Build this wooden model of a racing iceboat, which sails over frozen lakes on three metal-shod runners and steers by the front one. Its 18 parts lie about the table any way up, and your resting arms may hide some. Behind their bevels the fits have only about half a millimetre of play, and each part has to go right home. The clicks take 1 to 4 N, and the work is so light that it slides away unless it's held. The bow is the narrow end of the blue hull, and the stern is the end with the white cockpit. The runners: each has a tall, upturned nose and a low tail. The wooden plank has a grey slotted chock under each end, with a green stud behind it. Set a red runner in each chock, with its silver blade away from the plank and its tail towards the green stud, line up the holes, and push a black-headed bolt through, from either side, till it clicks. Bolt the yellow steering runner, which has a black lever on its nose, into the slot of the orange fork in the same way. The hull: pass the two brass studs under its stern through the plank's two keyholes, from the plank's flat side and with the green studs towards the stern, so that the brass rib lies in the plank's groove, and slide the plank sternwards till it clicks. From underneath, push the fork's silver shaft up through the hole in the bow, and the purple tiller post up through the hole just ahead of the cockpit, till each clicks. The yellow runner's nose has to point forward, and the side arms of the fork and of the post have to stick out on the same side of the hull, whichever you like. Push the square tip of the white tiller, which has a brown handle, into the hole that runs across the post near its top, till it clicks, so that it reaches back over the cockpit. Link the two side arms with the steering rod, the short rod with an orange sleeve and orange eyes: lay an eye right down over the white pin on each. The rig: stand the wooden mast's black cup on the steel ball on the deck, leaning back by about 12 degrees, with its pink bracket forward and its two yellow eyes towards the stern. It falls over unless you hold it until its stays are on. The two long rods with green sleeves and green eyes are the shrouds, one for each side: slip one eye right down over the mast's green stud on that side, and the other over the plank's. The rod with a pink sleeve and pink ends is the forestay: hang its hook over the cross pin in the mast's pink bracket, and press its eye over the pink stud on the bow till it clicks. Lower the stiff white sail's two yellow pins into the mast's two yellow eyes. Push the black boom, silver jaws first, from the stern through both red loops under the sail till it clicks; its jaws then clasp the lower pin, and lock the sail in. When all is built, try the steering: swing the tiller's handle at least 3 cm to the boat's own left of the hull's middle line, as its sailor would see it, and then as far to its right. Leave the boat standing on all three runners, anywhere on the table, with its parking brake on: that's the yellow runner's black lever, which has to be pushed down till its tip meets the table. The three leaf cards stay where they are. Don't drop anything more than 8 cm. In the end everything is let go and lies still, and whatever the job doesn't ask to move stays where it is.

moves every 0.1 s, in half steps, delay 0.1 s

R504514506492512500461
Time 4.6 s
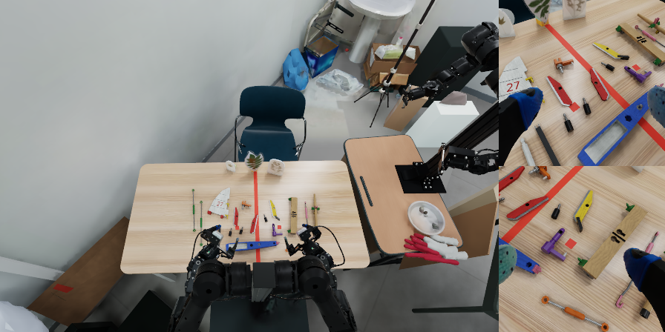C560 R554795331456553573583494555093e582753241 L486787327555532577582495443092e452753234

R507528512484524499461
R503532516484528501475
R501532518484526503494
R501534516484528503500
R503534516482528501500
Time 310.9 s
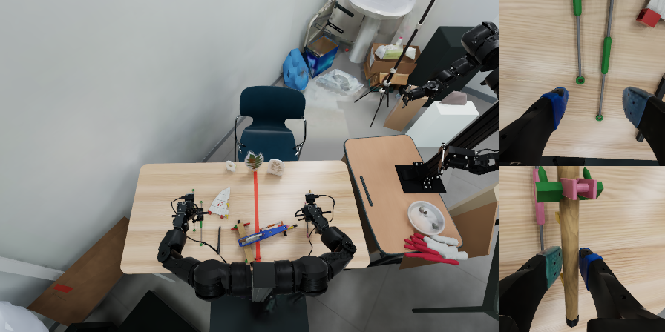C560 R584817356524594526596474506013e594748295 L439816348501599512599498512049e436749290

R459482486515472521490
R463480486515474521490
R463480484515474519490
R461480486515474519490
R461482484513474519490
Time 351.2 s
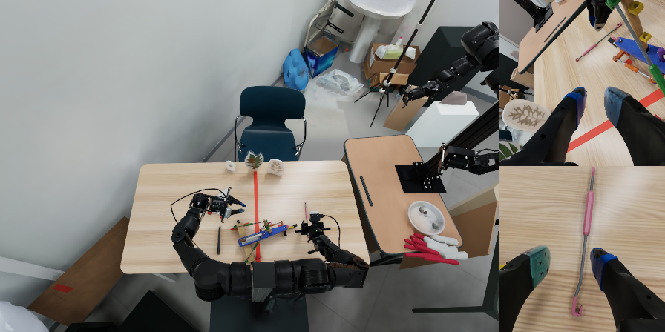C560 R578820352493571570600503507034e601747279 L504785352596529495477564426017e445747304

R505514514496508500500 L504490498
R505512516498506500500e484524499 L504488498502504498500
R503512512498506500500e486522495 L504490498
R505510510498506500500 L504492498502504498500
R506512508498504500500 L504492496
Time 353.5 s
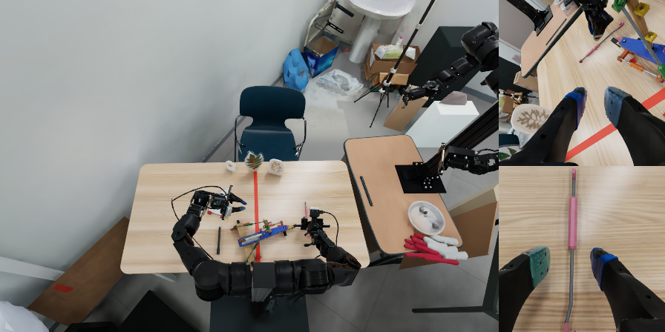C560 R581827359499573568600502499034e595754283 L505783353595530494475566429017e445746305

R503528522498504500500 L502496494
R503524520 L502496496
R501518516 L500496494
R501512510 L500496494
R502508506 L500496496
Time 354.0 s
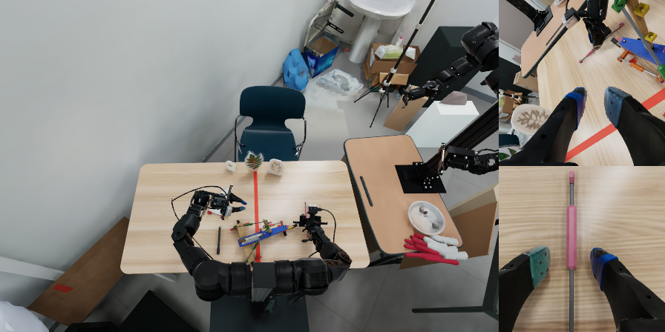C560 R581832364500574567600502497034e590758287 L505783353595530494475566429017e445746305

R502504504 L502496494
L502496494
R500500500500498498466 L500496494
R498500498500498500466 L500496494
R500500500500500500480 L502496494
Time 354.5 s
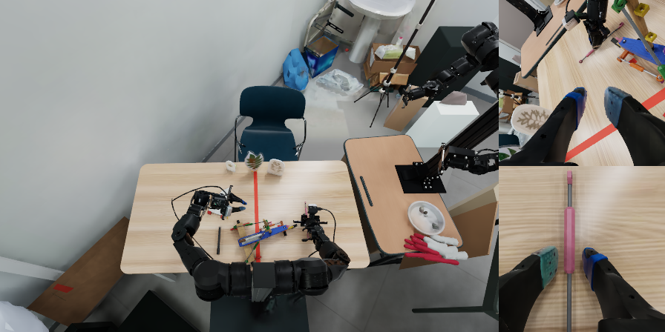C560 R581833364500574567600502498009e589758288 L505783353595530494475566429017e445746305

R502500500500500500492 L502496496
R500500500502500500492 L502496494
R500500498502500500492 L500496494
R500494498 L500496494
R500486500 L502496494
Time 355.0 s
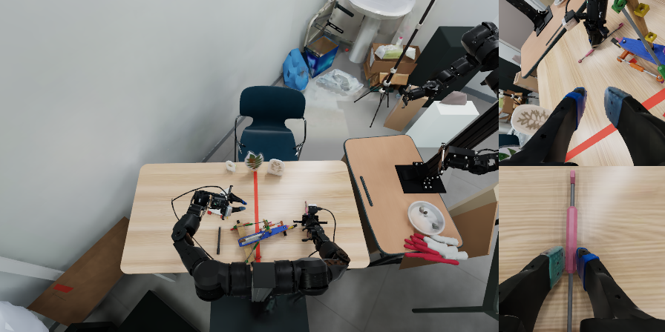C560 R580832365499573568600503498009e590758288 L505783353595530494475566429017e445746305

R502474498 L502496494
R506468496 L502496494
R504464498 L502496494
R502464500 L500496496
R502478500 L500496498
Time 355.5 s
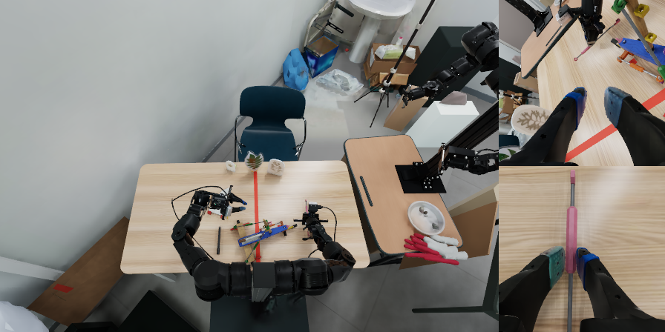C560 R580825365499573568600502499009e593755286 L505783353595530493475566429017e445746305

R502492498
R504500496
R506500496
R506498498
R506500498
R504500498
R504498498
hold
R504500498
R504500498
R504500498
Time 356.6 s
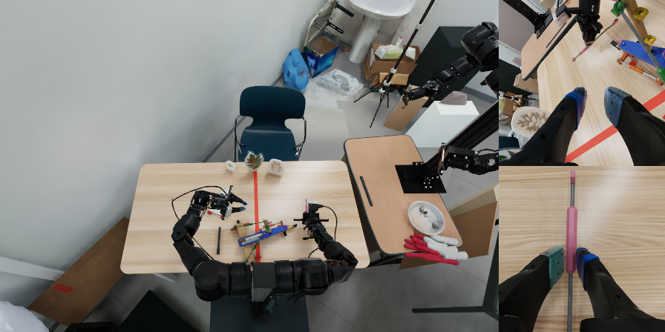C560 R580824365499573568600502499009e595753285 L505782353595529493475566429017e445746306

R504500498
R492472496504494498492 L506494500508506502517
R478444495508486496492 L512488503516510503517
R482456497508488496492 L510488503512506503510
R472466495510484497492 L514488501510508501500
R463462488514476495492 L514488503514510503500
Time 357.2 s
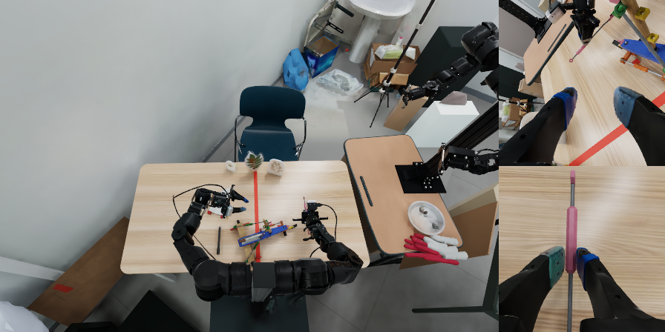C560 R575816364494569572600500508009e598749284 L506780353594532491470571436033e446745307

R455452488518470493492 L518484505518510503500
R453456485516470493492 L516484505520510503500
R451456485516470493492 L518484505520512503500
R451454485518470493492 L518482505518512503500e512502507
R451454485518470493492 L518482505518510503500e510504507
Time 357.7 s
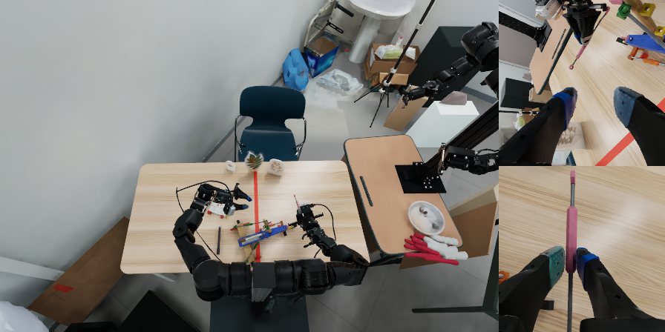C560 R563803361479557579594489533009e602745281 L510777354592538487461579452033e447743309

R451456485516470495492 L518478507518508499500
R453454485516470495492 L518484503518510503500
R453452487518468493492 L518480505520512503500
R451452487518468493492 L518480505520512503500
R451452487518470495492 L518482505518510501500
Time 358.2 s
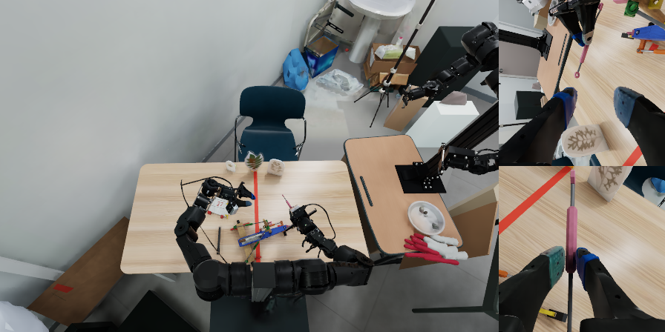C560 R551792358460547579580476554009e604741281 L514772355590541485457584468033e449742311

R451452487518470495492 L518484503518510503500
R452452489518470493492 L518484503518512503500
R456454490516472495492 L518484505518512503500
R462460490514476497492 L516488505516508503500
R470470492510482497492e500500496 L512492503512506503500
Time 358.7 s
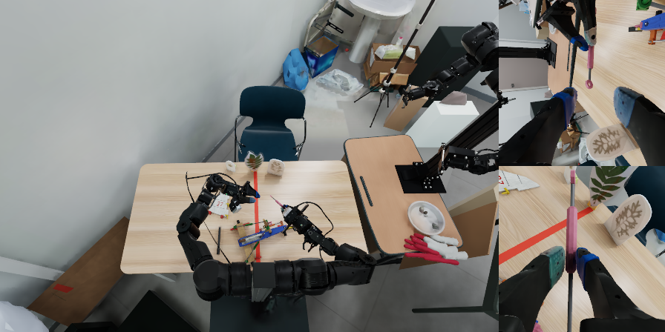C560 R539781355444538573564463568009e605738282 L518768356588545484453587484033e451740313

R482482495506490498492e500504496 L508496500506504500500
R488484497506492498492 L514502499
R482484493506490498492 L516508499
R482482495506490498492 L518510497
R486484497506492498492 L516510497502500502500
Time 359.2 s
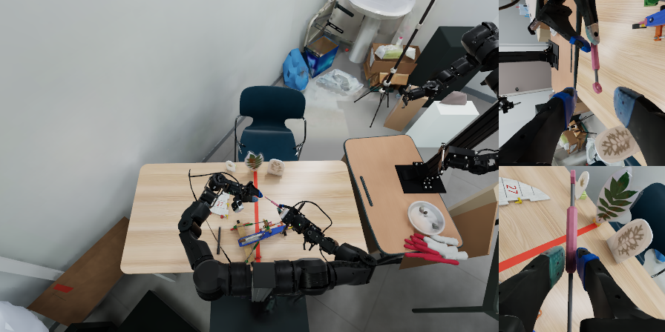C560 R535778353438536570557459571009e605738282 L520768356588545483453587488033e452739314

R490486497504494500492 L514512497
R488486497504494500492 L514508495
R488486497504492498492 L514510495
R490486497504494498492 L512508497
R496490500 L508506496
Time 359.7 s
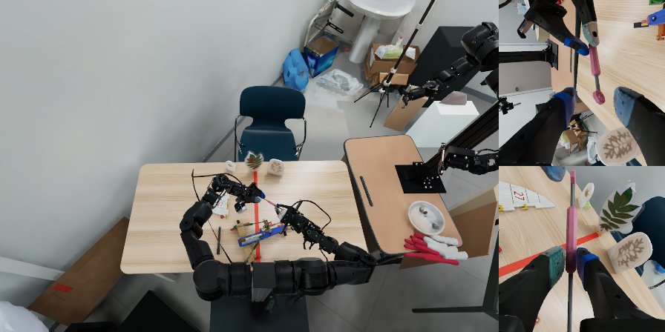C560 R533776352435535567552456573009e605738282 L523769356587546484452587489033e453740314

R498494500 L502506498
R500496502 L500506498
L500504498
hold
L502504500
L502504500
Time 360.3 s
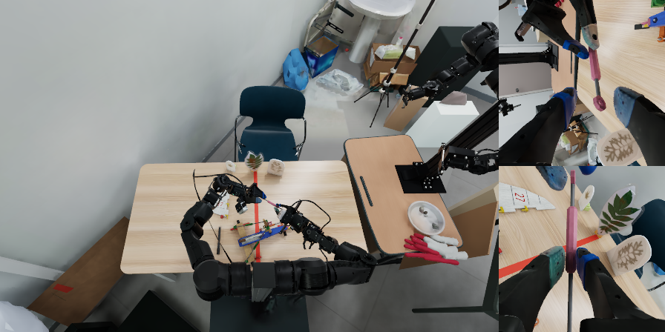C560 R532775352434535567551455573009e605738282 L524770356587546484452587489033e454740315

L500504500
hold
hold
hold
L500504498
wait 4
L514510499500502498500
L524516497
L522514497500500496500
L516510499
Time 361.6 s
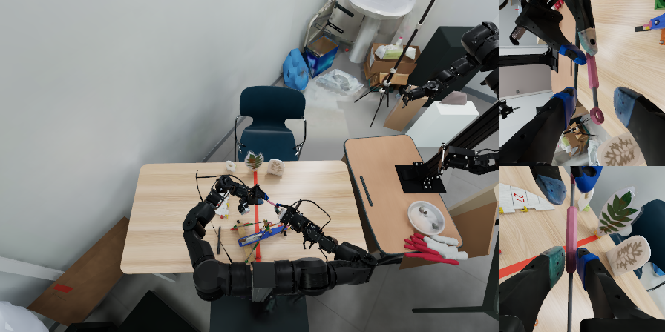C560 R532775352434534567551455573009e605738282 L527772355588545483453588490033e456741315

L514510501
L516508499500502498500
L514508501
L512508501500500498500
L512506499e512514497
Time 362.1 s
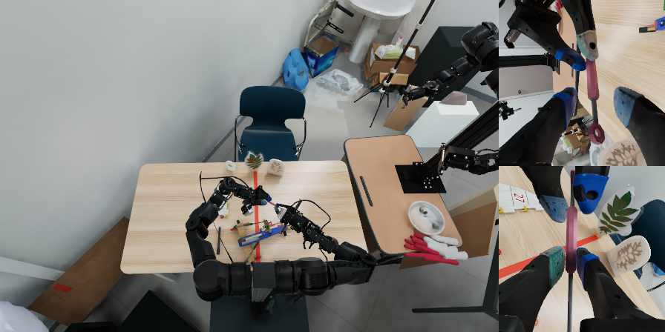C560 R532775352434534567551455573009e605738282 L531774355588544483454588490033e458743315

L512508499e512514497
L510498501
hold
hold
L500498502500498498467
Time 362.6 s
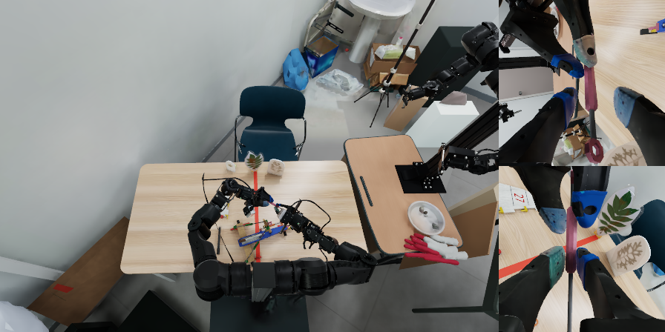C560 R532775352434534567551455573009e605738282 L532775354588544483454588491033e460745315

L500498502500498498467
L500500502500500500481
L498502502500500502492
L498502502500500500492
L498502502500500500492
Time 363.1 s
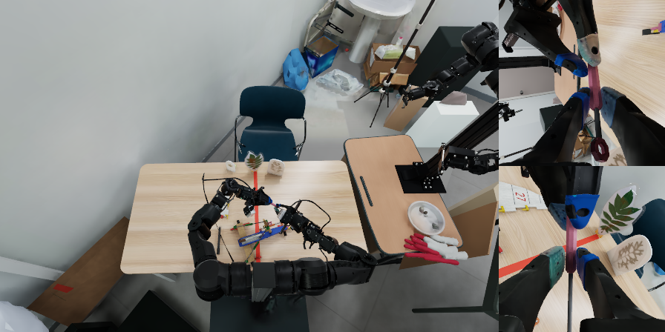C560 R532775352434535567551455574009e605738282 L533775354589543483455589490009e460745315

L498500504
L496500502
L496502502
hold
R498498500502500502522
R500498500502500502522
R500504498498500500516
